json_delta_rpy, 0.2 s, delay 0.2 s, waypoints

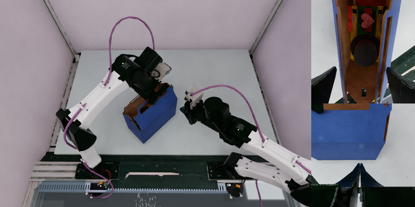R 210 -78 232, 66 65 -37, 70 -71 0, 0. L 265 63 251, 31 -28 -91, -71 -70 -2, 81. Camera -163 11 941, 49 3 -87, 0 -100 -3

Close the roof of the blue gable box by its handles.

{"right": {"position": {"x": 1.0, "y": 0.0, "z": -0.2}, "rotation": {"roll": 0.5, "pitch": -0.3, "yaw": 0.1}}, "left": {"position": {"x": -1.2, "y": -5.8, "z": -15.4}, "rotation": {"roll": -3.4, "pitch": -1.1, "yaw": 0.0}, "grip": 0.77}}
